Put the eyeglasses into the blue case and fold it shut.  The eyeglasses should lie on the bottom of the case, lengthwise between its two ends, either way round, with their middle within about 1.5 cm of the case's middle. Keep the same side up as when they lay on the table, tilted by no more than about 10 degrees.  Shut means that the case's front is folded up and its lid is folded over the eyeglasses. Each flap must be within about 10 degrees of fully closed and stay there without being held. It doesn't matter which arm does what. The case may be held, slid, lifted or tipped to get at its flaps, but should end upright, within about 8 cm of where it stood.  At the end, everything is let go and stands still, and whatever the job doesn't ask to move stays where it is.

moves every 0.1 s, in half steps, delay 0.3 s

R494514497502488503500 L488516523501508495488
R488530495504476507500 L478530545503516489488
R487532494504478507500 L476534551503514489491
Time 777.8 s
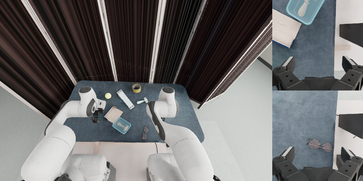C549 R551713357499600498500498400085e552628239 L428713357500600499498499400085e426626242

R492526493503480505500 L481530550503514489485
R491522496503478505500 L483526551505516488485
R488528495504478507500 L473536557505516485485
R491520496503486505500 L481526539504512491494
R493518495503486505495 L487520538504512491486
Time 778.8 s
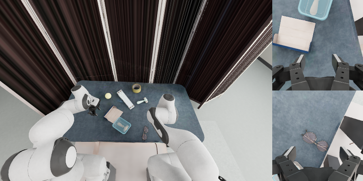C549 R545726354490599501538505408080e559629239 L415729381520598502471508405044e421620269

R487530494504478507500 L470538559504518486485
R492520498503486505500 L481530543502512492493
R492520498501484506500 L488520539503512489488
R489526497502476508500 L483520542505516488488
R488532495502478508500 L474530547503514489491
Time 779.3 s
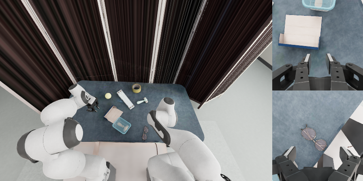C549 R543732353486599502551509414080e562628240 L410737392528596502461513409029e421621288

R485536495504474507495 L489520529500506496500
R483536494505468509495 L506496506
R482544492504466511495 L502490496
R484546493504466511500 L500500496
R483544494504466511500 L499504498
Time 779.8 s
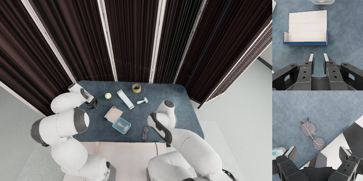C549 R540739351479598500570515430075e566627244 L407740399534594502454518413017e422623301

R481544495506466510500
R489526497503480505500
R492522498503484505500
R491522496504478507500
R488530495502480508500
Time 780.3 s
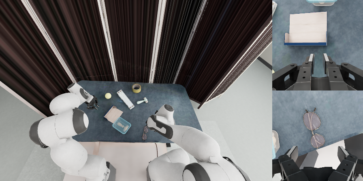C549 R536750349472596497585523453073e570624254 L407740399535594502454518413017e421623299

R495518499502490503500
R494510501501490502495
R496510500502488503495
R495516499500488504500
R496514500502490503500
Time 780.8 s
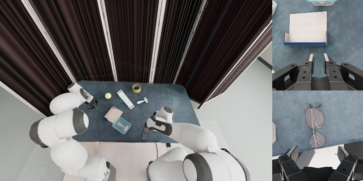C549 R534755348469595495590528467071e572623260 L407740399534594502454518413017e421623299

R495514499502490503500
R495514499502490503500
R497512499499494503500
R499504503
R500498504
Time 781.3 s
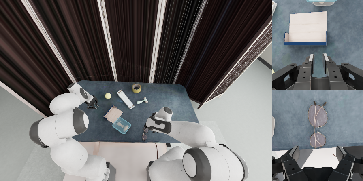C549 R532758347467594492592531477068e572623264 L407740399534594502454518413017e421623299

R500500500
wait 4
R489526493
R478550485
R474570483
R477560488502502499500
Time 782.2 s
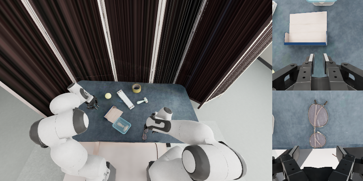C549 R531760347466594491592532478068e571622270 L407740399534594502454518413017e421623299

R484538496
R486530496
R489528497
R490528499
R494516501
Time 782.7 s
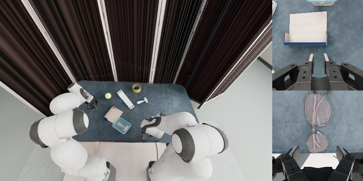C549 R526773343466594492592531477068e564621286 L407740399534594502454518413017e421623299

R495510503
R498512501
R495516499e440502516
R491516501e432502514
R493514500
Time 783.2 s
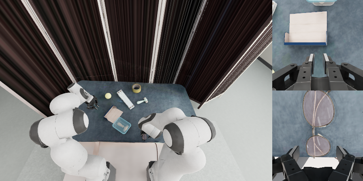C549 R525778343466594492592531477068e555621293 L407740399534594502454518413017e421623299

R496512500
R496508500
R496504500
hold
hold
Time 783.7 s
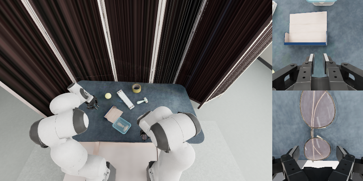C549 R524781343466594492592531477068e544622296 L407740399534594502454518413017e421623299

hold
R499500498500500500460
R499500498500500500460
R499500498500500500460
R500500500500502500460
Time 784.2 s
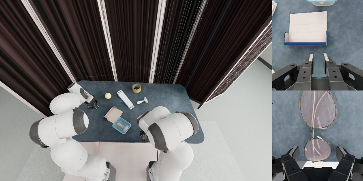C549 R523782343467594492592531477064e542622296 L407740399534594502454518413017e421623299

R498498501500500500460
R500500500500500500460
R500500500500500500460
hold
R491466505
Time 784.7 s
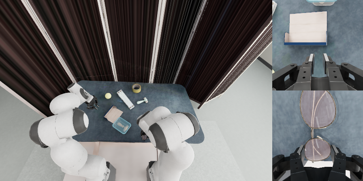C549 R523781342466594492592531477046e545622295 L407740399534594502454518413017e421623299

R484432512501502502490
R472394519503504505490e679492382
R474378522506506506490e635502350
R459382533505506501490e571506376
R442396543504508502490e530506420
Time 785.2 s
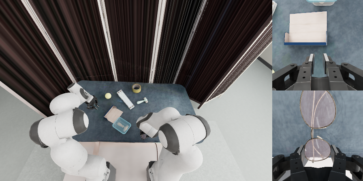C549 R520773344464593492591533476046e557621289 L407740399534594502454518413017e421623299

R435448540501506502490
R441492539499504503490
R442500540502506503490
R441494541501504506490
R442498540501504506490
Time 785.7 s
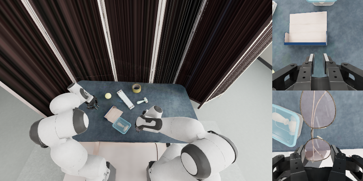C549 R506754353461592497589536472046e569621275 L407740399534594502454518413017e421623299

R442506540502504503490
R464504526
R463500524502502503490
R456500532501504506490
R438502545501504506490
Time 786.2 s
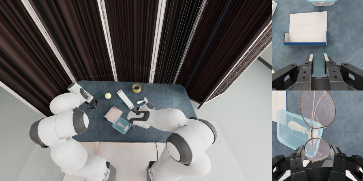C549 R491753363458591500586540469046e556620287 L407740399534594502454518413017e421623299

R460506528
R467500526502504503490
R458496531503504505490
R436500542503504505490
R459508526
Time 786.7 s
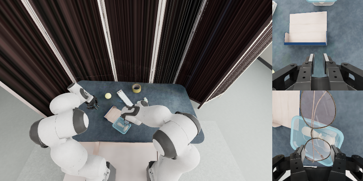C549 R481753370455589502584543466046e543621292 L407740399534594502454518413017e421623299

R466504525502502503490
R458496531501504506490
R436498544501504506490
R460506528
R467502526501504502490
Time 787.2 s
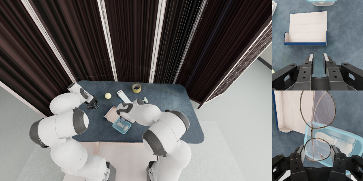C549 R469753378451587506580547464046e533624295 L407740399534594502454518413017e421623299

R458496531502506503490
R436498544503504505490
R459508526
R467504526500504504490
R462496531500504504490
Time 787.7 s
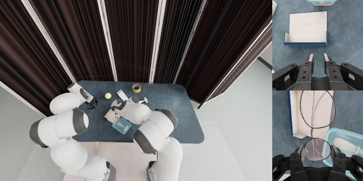C549 R455753386449586508578550462046e523628298 L407740399534594502454518413017e421623299

R446498538502504503490
R459506529
R473502521502502503490e488512516
R479496519e497508515
R482498520502502503490
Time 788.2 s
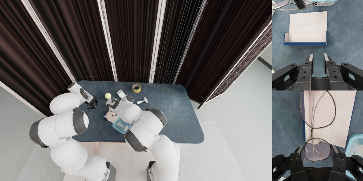C549 R445755393448585510576552460046e514633302 L407740399534594502454518413017e421623299

R481502515
R484502512
R488500511
R490498510501502502490
R490500510
